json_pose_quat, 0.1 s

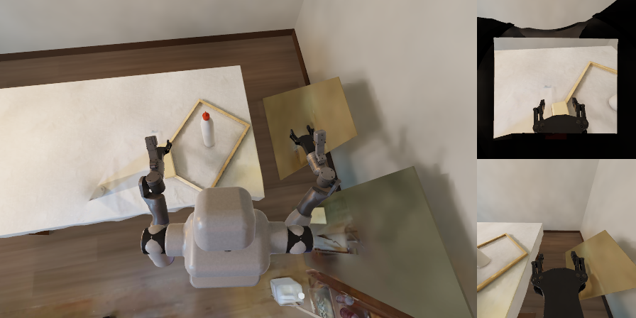R 469 -328 203, 94 24 -26, 25 -97 2, 72. L 433 314 105, 87 13 -48, 16 -99 2, 72. Camera -3 9 1218, 31 -6 -95, -1 -100 6
{"right": {"position": [0.469, -0.328, 0.203], "rotation": [0.069, -0.785, -0.108, -0.606], "gripper": 0.072}, "left": {"position": [0.433, 0.314, 0.105], "rotation": [0.033, -0.858, -0.073, -0.507], "gripper": 0.072}}

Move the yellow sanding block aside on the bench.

{"left": {"position": [0.429, 0.307, 0.093], "rotation": [0.047, -0.865, -0.095, -0.491]}}
